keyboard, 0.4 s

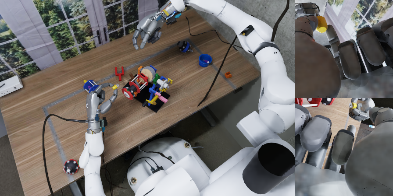R -30 681 636, -22 45 -86, 48 -72 -50, 31, tips -59 -134 236, -57 -173 236, -24 -130 145, -1 -129 144, 15 -131 138. L -147 813 516, 75 1 66, -62 -35 71, 14, tips -52 157 219, -53 180 219, -26 152 124, -7 162 127, 13 158 114. Camera 1093, 0 87 50, 100 0 0

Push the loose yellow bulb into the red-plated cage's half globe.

R> s1 z2 L> f48 s23 k4 q5 l7 x14
